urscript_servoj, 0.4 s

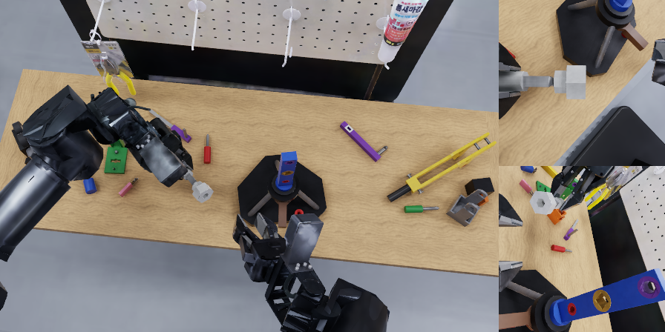R joints 3 -24 32 -134 -63 38 -43, 370 18 262, 73 47 -50, 27 -86 -43, 37. L joints -48 42 -50 -86 -13 -13 -83, 474 166 241, -5 -39 -92, -73 65 -23, 20. Camera 136 -7 1164, 36 4 -93, 11 -99 0
servoj([0.0476, -0.4133, 0.5530, -2.3450, -1.0980, 0.6712, -0.7569]) # right
rq_move(167) # right
servoj([-0.8309, 0.7414, -0.8669, -1.5033, -0.2293, -0.2346, -1.4410]) # left
rq_move(207) # left

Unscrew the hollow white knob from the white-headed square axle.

servoj([0.0866, -0.3965, 0.5678, -2.2604, -1.0649, 0.5039, -0.4635]) # right
rq_move(145) # right
servoj([-0.8113, 0.7569, -0.8525, -1.5335, -0.2233, -0.2160, -1.4321]) # left
rq_move(255) # left
